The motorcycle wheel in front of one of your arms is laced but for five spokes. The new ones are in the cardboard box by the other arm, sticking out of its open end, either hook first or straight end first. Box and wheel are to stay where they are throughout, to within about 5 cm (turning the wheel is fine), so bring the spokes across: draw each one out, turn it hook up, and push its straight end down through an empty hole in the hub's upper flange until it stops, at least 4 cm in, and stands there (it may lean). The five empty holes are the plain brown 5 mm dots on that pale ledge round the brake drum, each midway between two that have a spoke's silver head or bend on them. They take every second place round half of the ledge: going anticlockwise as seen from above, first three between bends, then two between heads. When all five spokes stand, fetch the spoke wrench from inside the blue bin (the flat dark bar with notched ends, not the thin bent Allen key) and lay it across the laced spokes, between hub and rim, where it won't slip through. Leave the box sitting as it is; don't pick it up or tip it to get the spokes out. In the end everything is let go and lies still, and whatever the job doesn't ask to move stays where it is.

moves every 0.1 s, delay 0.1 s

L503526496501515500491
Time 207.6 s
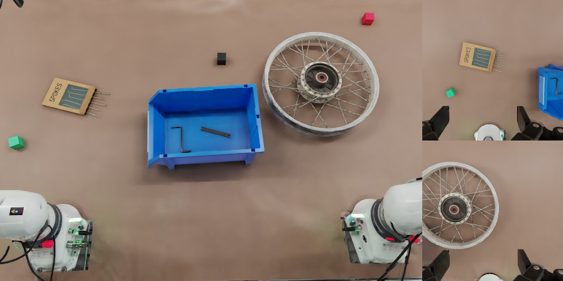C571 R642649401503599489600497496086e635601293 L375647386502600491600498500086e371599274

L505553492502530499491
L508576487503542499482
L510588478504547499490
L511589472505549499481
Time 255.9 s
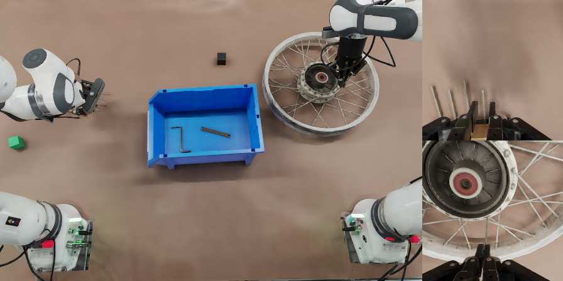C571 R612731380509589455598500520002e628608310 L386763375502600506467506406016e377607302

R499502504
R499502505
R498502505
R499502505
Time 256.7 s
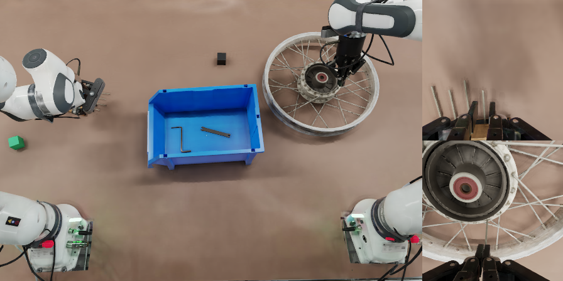C571 R612732381509589454598500519002e628609312 L386763375502600506467506406016e377607302

R498499505
R498499506
R498499507
R498499507
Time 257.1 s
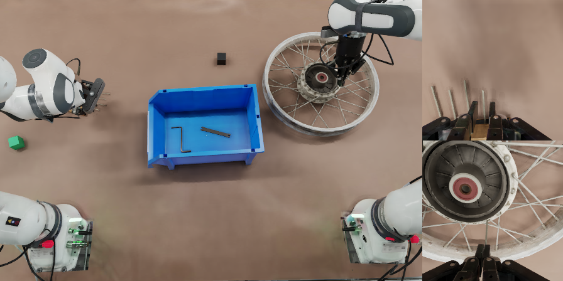C571 R612732381509588454598500519002e628609312 L386763375502600506467506406016e377607302

R498499507
R498499507
R498499507
R498499507
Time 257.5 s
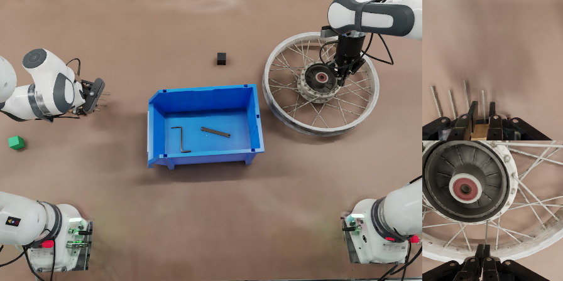C571 R612732382509588454598500519002e628609312 L386763375502600506467506406016e377607302

R500500500500500500498
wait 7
R500496500
R500492500
R500488499
R500484497
R499482495502500500498
R499481492
R499482491
R499485490
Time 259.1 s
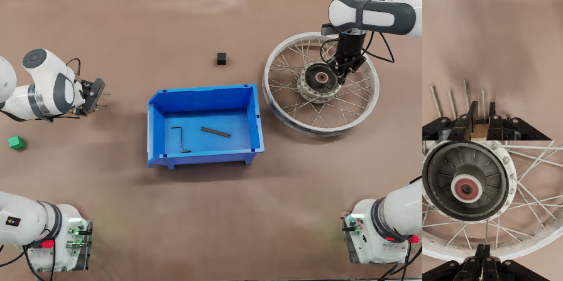C571 R612729383509589455598500519002e628609312 L386763375502600506467506406016e377607302

R499489488
R500493487
R500494486
R500495486
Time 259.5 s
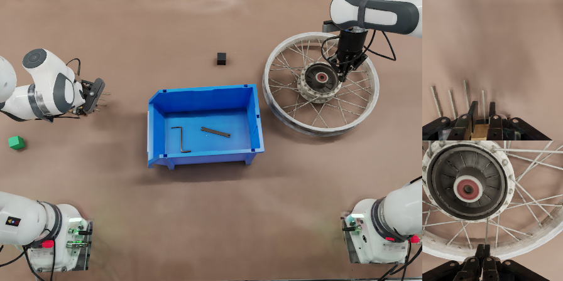C571 R612728383509589456598500519002e628608310 L386763375502600506467506406016e377607302

R500495486
R500495486
R500495486
R500495486
R500495486
R499495488
R499496492
R499497495
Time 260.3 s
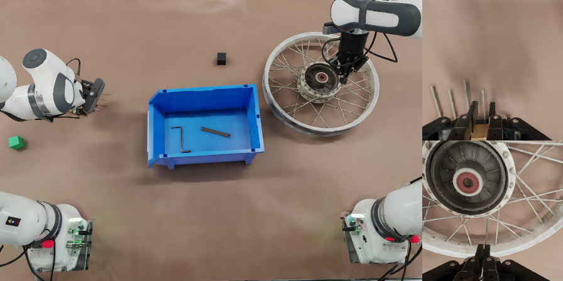C571 R612726380509589455598500520002e628607309 L386763375502600506467506406016e377607302

R499499499
hold
R499502502
R499503502
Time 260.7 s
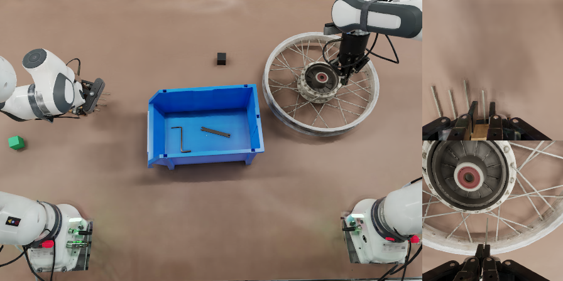C571 R612726379509589455598500520002e628607307 L386763375502600506467506406016e377607302

R499503502
R499502503
R499502503
R499502503
R499502503
R499502503
R499502503
R499506503
R500509503
R500512503
R500515504
R500516505
R500515505
R500514505
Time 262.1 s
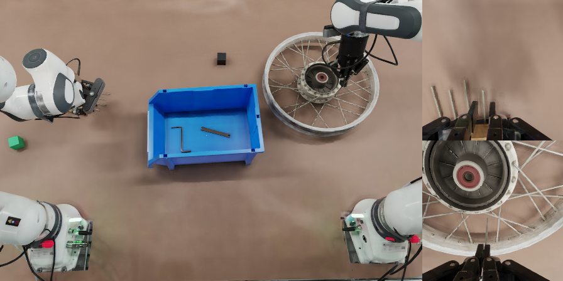C571 R612728378509589454598500520002e628607308 L386763375502600506467506406016e377607302

R500512506
R500510506
R500508506
R500508506
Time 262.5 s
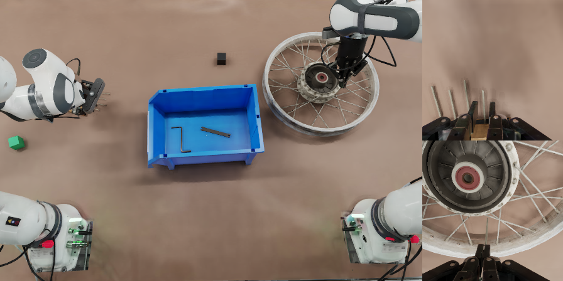C571 R612729378509589454598500520002e628607309 L386763375502600506467506406016e377607302

R500507506
R500507505
R500506504
R500505504
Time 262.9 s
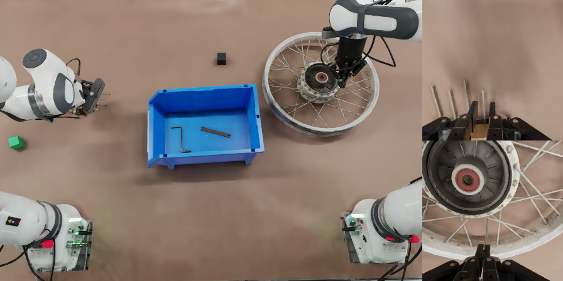C571 R612730379509589455598500520002e628608309 L386763375502600506467506406016e377607302

R500504504
R500504504
R500504504
R500504503
R501503503
R501502502
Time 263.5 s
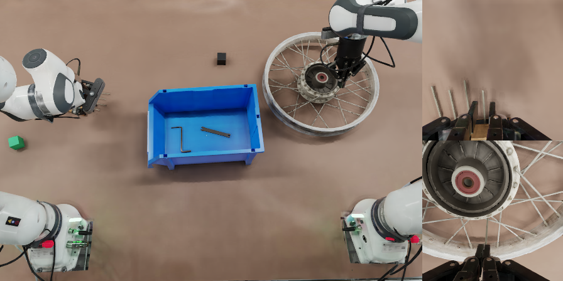C571 R612731379509589455598500520002e628608310 L386763375502600506467506406016e377607302

R501501502
R501501502
R501501502
R501501502
R501501502
R501501502
R501501502
R501501502
R501501502
R501501502
R501501502
R501503503
R501502504
R500502505
R500501506
R500500506
R500500507
R500499506
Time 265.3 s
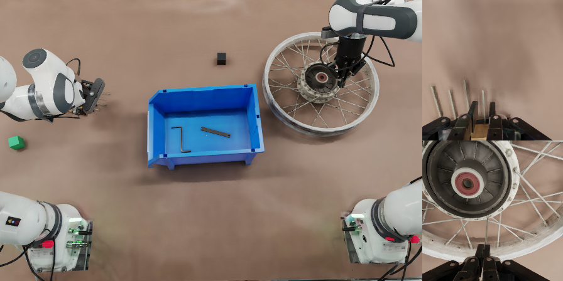C571 R612731380509589455598500519002e628608310 L386763375502600506467506406016e377607302

R500499506
R500499505
R500499504
R500499504
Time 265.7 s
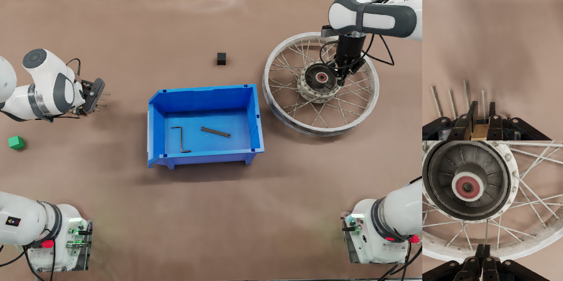C571 R612731381508589455598500519002e628609311 L386763375502600506467506406016e377607302

R500499504
R500498504
R500499504
R500498504
